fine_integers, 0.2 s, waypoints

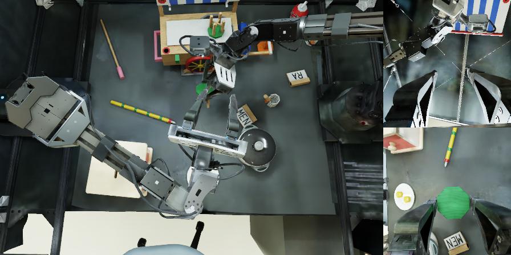R 30 0 131, -35 52 -78, 92 1 -40, 47. L -63 -20 332, 97 -23 -5, 22 97 -7, 46. Camera -239 26 818, 22 1 -97, 2 -100 -1
2951,-36,13120,-18331,-16523,-1281,4717,-6256,-1980,33222,1317,16248,-2254,4607

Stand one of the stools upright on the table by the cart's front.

3311,2181,10914,-18471,-18119,-3091,3626,-6256,-1981,33230,1308,16250,-2263,4674
